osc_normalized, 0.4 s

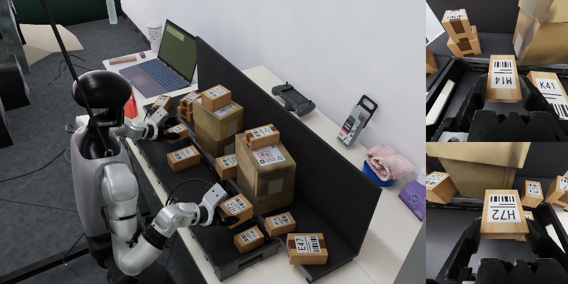R 278 -207 93, 89 7 -45, 8 -100 0, 60. L 292 230 77, 89 8 -45, 9 -100 1, 44. Camera -117 -874 994, 35 69 -64, 89 -46 -1

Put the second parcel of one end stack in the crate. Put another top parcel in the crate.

[0.006, 0.060, -0.127, -0.002, 0.005, -0.036, -0.21, -0.012, -0.032, -0.121, 0.004, -0.001, -0.072, 0.18]
